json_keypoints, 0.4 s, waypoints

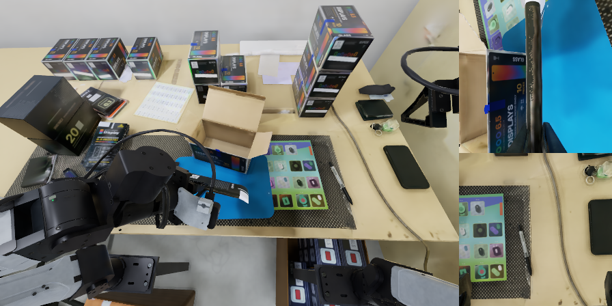R 274 -354 303, 45 0 -89, 1 -100 0, 98. L 181 80 157, 45 -50 -74, -77 20 -60, 10. Camera 35 -4 563, 51 5 -86, 4 -100 -3
{"right": {"points": [219.8, -354.3, 410.3, 273.6, -295.3, 303.1, 275.0, -413.1, 303.7]}, "left": {"points": [127.5, 140.3, 245.5, 169.4, 82.7, 147.7, 192.7, 76.8, 165.8]}}

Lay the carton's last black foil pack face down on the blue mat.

{"right": {"points": [219.8, -354.4, 410.4, 273.4, -295.0, 303.2, 274.9, -413.2, 303.6]}, "left": {"points": [115.7, 95.7, 148.6, 193.5, 39.9, 75.3, 207.8, 40.0, 94.3]}}
